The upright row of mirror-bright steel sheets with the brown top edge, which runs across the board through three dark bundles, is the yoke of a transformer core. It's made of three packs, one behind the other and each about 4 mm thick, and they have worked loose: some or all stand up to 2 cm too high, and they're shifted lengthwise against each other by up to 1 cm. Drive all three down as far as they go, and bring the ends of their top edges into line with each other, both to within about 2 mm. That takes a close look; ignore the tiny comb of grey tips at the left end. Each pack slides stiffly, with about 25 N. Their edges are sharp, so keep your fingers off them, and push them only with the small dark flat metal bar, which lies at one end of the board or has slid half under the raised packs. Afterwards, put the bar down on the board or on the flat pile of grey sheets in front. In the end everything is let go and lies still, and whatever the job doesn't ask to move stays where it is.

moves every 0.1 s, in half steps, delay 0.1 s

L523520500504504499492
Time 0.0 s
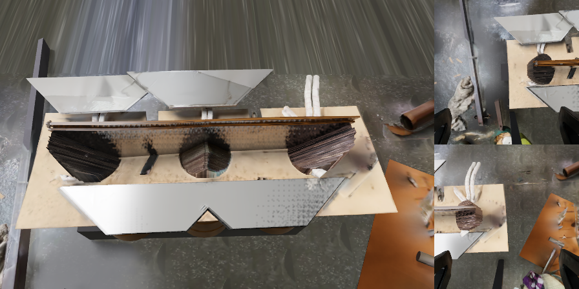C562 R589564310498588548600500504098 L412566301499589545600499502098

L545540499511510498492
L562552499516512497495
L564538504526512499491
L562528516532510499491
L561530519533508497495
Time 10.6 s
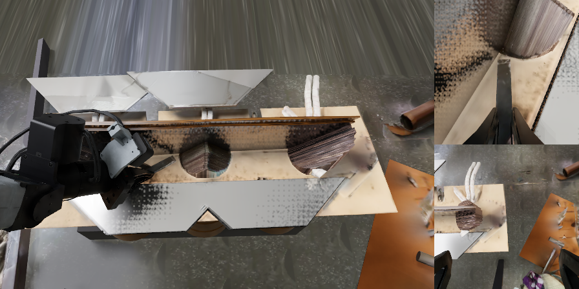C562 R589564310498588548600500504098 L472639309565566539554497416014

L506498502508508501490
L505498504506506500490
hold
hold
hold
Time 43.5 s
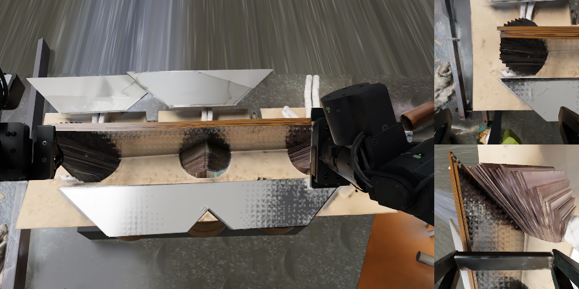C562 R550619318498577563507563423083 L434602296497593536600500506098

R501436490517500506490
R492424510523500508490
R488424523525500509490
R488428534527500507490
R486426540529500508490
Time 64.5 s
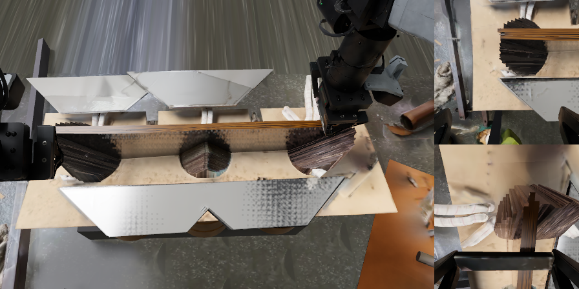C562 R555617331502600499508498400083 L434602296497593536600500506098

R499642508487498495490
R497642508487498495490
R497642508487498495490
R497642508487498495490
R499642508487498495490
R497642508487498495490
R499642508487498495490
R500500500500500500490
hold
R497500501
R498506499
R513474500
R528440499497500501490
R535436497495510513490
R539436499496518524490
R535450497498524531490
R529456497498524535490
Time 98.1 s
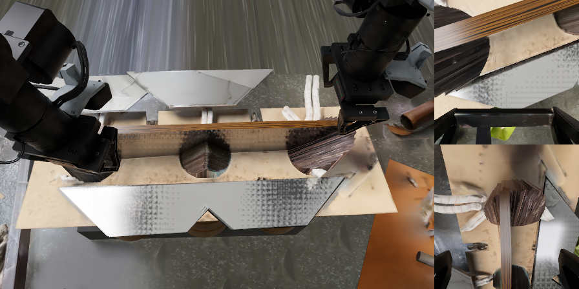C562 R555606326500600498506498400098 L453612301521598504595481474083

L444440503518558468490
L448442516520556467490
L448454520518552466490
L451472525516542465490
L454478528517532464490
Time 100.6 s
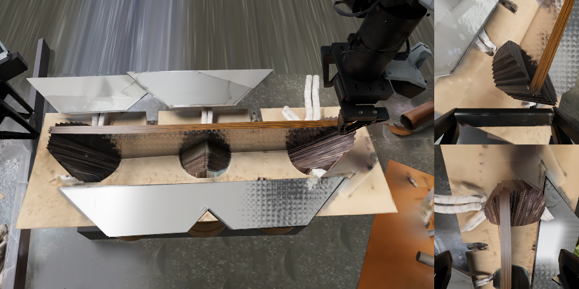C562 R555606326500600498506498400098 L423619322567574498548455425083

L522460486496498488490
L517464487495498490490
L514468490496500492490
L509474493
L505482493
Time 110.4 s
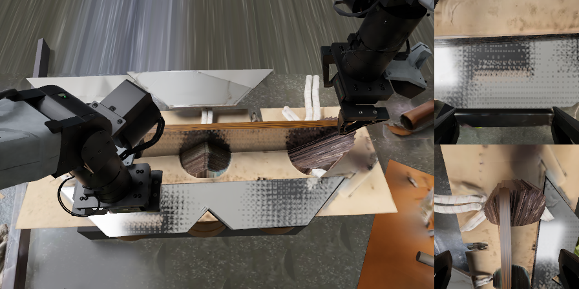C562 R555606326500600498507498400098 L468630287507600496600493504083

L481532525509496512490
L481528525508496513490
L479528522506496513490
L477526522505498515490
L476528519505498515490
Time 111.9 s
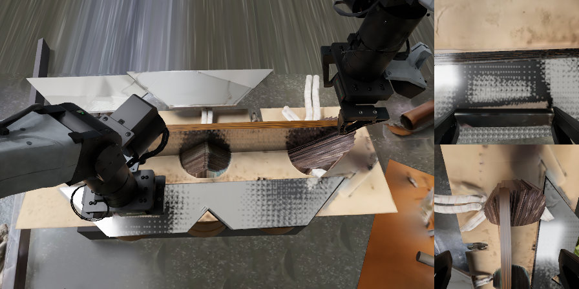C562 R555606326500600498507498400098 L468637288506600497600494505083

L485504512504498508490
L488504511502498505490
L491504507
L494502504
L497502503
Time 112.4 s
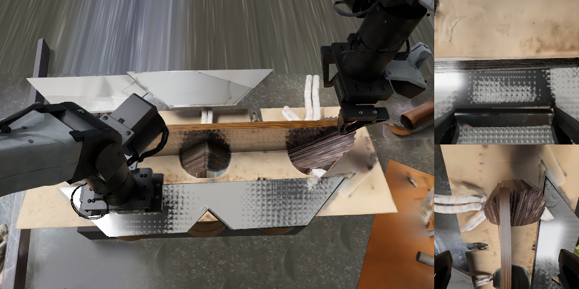C562 R555606326500600498507498400098 L466638290503600499600497506083

hold
L499502502500500500517
L500502500500500500516
L500502500500500500514
L499502497
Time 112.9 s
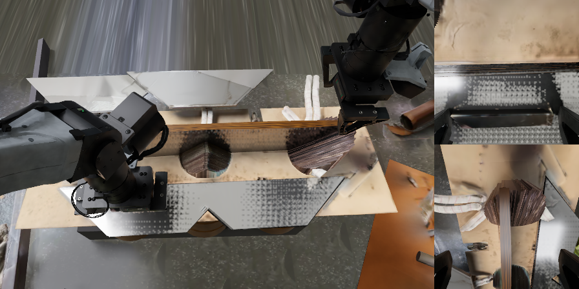C562 R555606326500600498507498400098 L466638291502600500600498506097

L499470496
L498438493
L501402485
L502372475
L501350462
L496340450
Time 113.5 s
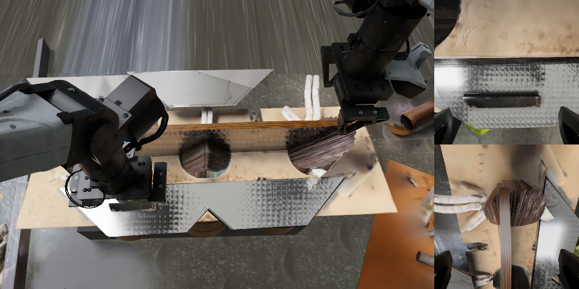C562 R555606326500600498507498400098 L467628292502600501600498506098

L495384449
L491428452493500502500
L487464457490500503500
L492472468495500502500
L498472476
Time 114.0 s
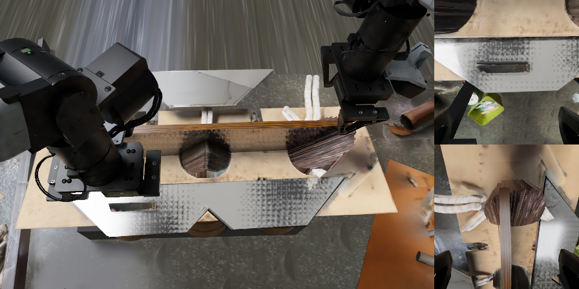C562 R555606326500600498507498400098 L466614288502600500600498506098

L501472479
L503472484
L503474492
L503484497
L501496498
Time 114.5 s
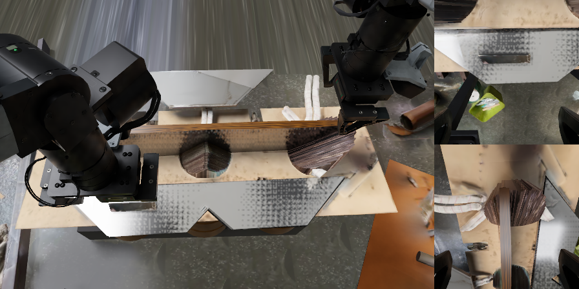C562 R555606326500600498507498400098 L466611286501600500600499506098

hold
hold
hold
hold
hold
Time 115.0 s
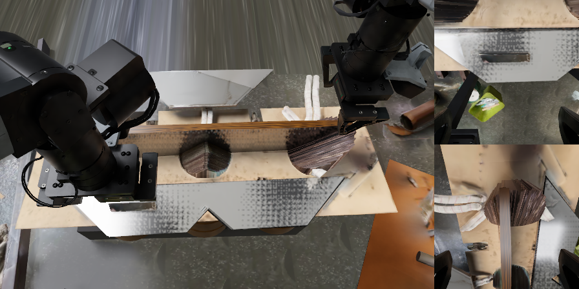C562 R555606326500600498507498400098 L466610286502600500600499506098

hold
hold
hold
hold
hold
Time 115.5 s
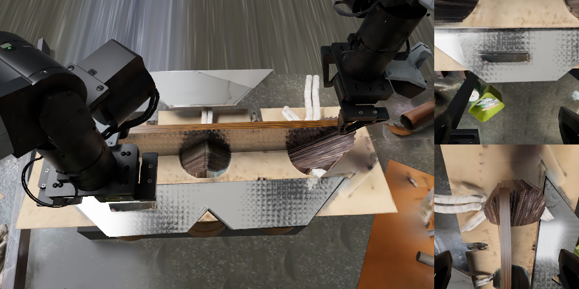C562 R555606326500600498507498400098 L466610286502600500600499506098

hold
hold
hold
hold
hold
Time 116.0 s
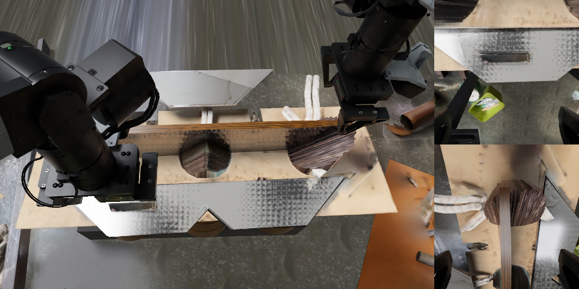C562 R555606326500600498507498400098 L466610286502600500600499506098

done
